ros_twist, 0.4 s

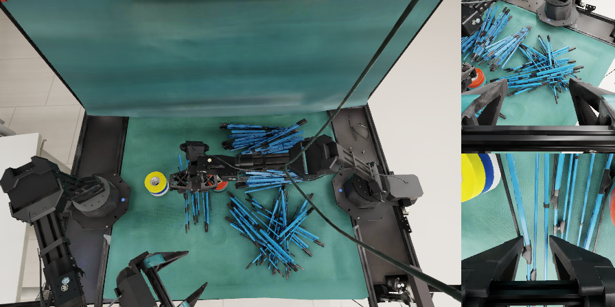R 6 150 90, -3 32 -95, 9 -94 -32, 24. L -258 96 365, 49 -76 -43, -84 -54 1, 70. Camera -287 19 980, 43 -2 -90, -4 -100 0

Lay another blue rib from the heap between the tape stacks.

right_twist: {linear: {x: 0.019, y: 0.088, z: -0.067}, angular: {x: 0.16, y: -0.01, z: -0.19}}
right_gripper: {position: 0.000}
left_twist: {linear: {x: 0.000, y: 0.000, z: 0.000}, angular: {x: 0.00, y: 0.00, z: 0.00}}
left_gripper: {position: 0.070}
